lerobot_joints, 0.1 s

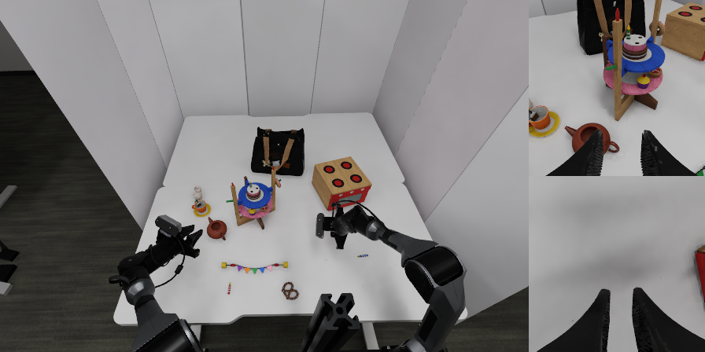R joints 20 105 -67 -14 35 -51, 391 -165 98, 37 4 -93, 92 -12 36, 16. L joints 39 65 -38 -75 63 107, 303 305 254, 77 -46 -44, -51 -86 -1, 27. Camera -129 78 961, 68 1 -73, 0 -100 -2
{"right_j1.pos": 19.8, "right_j2.pos": 104.9, "right_j3.pos": -67.3, "right_j4.pos": -13.6, "right_j5.pos": 35.3, "right_j6.pos": -51.5, "right_grip.pos": 16, "left_j1.pos": 38.6, "left_j2.pos": 65.4, "left_j3.pos": -37.7, "left_j4.pos": -75.4, "left_j5.pos": 63.5, "left_j6.pos": 106.8, "left_grip.pos": 26}

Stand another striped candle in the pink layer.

{"right_j1.pos": 16.0, "right_j2.pos": 107.0, "right_j3.pos": -66.2, "right_j4.pos": -17.3, "right_j5.pos": 48.3, "right_j6.pos": -62.6, "right_grip.pos": 20, "left_j1.pos": 38.6, "left_j2.pos": 65.4, "left_j3.pos": -37.7, "left_j4.pos": -75.4, "left_j5.pos": 63.5, "left_j6.pos": 106.8, "left_grip.pos": 27}
